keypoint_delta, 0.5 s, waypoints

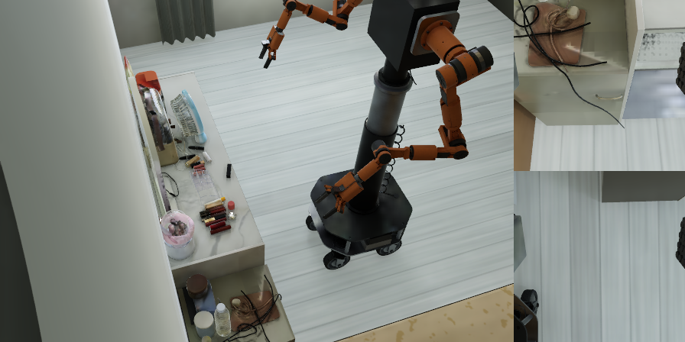R 31 1528 2041, -39 91 -11, -28 0 96, 71. L 250 1588 1173, -69 68 -24, -30 3 95, 72. Base. Camera 1839, 0 76 66, 100 0 0

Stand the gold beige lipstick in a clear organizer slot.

R500500500499500500500500500 L500500500 B521515500
